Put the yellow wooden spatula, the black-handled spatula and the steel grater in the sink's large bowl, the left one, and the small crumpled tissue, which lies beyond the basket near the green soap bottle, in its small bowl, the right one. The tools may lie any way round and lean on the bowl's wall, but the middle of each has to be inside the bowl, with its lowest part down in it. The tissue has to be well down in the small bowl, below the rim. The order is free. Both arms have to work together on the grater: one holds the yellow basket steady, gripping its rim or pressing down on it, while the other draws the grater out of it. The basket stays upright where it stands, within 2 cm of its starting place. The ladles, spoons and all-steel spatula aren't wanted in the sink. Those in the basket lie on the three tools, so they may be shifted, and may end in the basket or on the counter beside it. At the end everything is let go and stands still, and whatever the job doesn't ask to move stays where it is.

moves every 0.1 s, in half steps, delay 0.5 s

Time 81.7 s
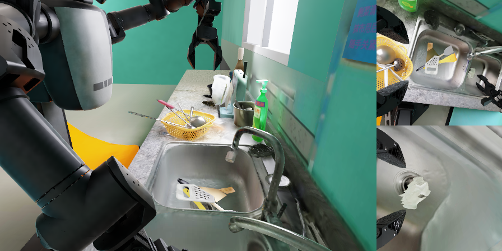C523 R498637331533593519580462547087e427511334 L516536475498590457402489483077e466472557

R483440487
R483432489
R477414488
R473398484
R473390482
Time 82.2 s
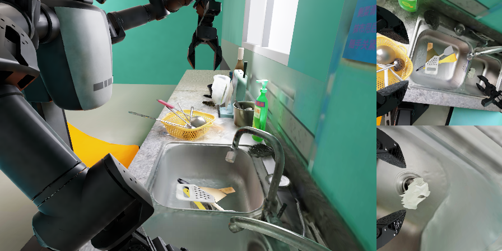C523 R496634330532593518580463547087e424509332 L516536475498590457402489483077e466472557

R473390482
R475390480
R475388480
R489430489
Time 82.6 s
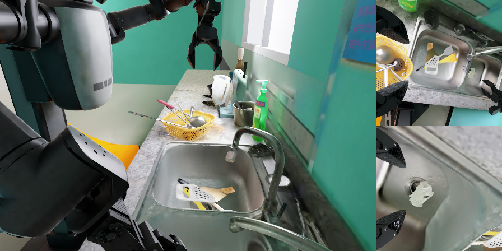C523 R490620327531593518581464547087e412502327 L516536475498590457402489483077e466472557

R504474498
R500500504
hold
hold
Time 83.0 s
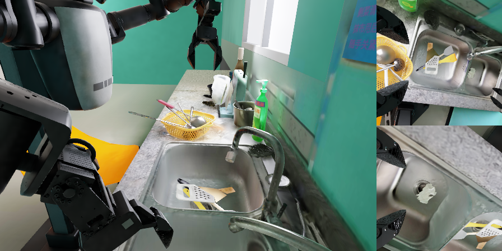C523 R483599323531593518581464547087e395498325 L516536475498590457402489483077e466472557

hold
hold
hold
hold
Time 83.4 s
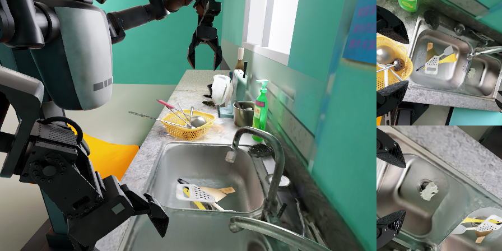C523 R482593322533593518580462547087e390497326 L516536475498590457402489483077e466472557

hold
hold
hold
hold
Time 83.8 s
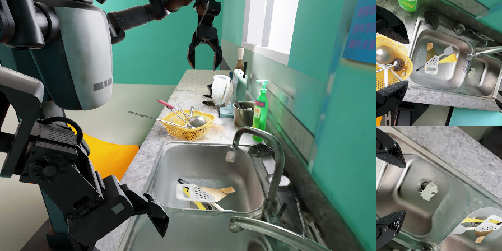C523 R482593322533593518580462547087e390497326 L516536475498590457402489483077e466472557

hold
hold
hold
hold
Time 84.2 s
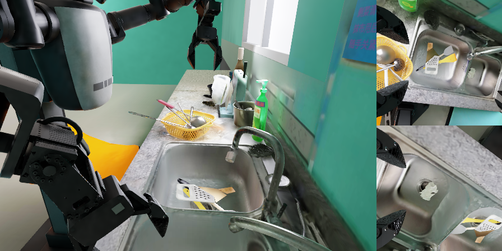C523 R482593322533593519580462547087e390497326 L516536475498590457402489483077e466472557

done
